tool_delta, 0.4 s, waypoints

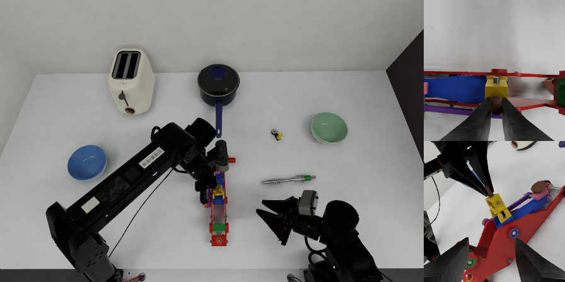R 130 651 122, -86 28 42, 50 58 64, 42. L 2 666 187, 43 88 -21, 4 -25 -97, 9. Camera 805, -1 90 44, 100 1 0

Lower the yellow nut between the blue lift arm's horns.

R500500500500500500501 L500500498501501500491
